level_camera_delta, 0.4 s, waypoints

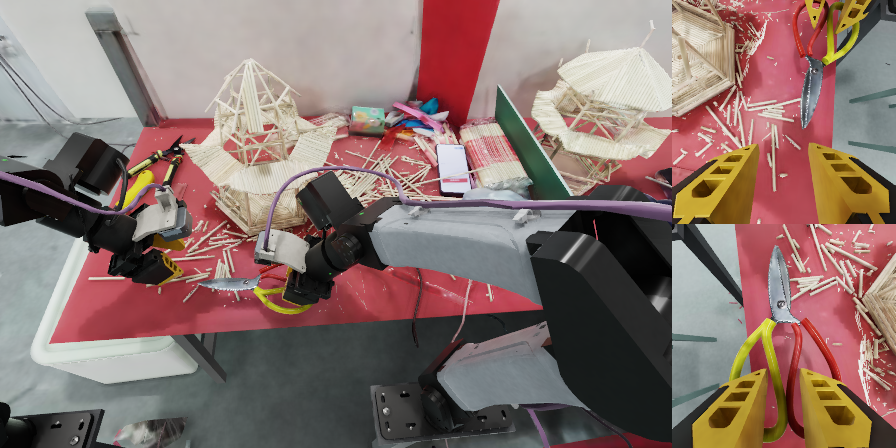R -60 523 278, -58 81 5, 8 -1 100, 27. L -251 493 306, 56 82 9, 22 -4 -97, 45. Camera 589, 3 79 62, 100 -4 0

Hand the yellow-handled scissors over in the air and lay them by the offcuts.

R488485499501497507473 L531484480506517489501
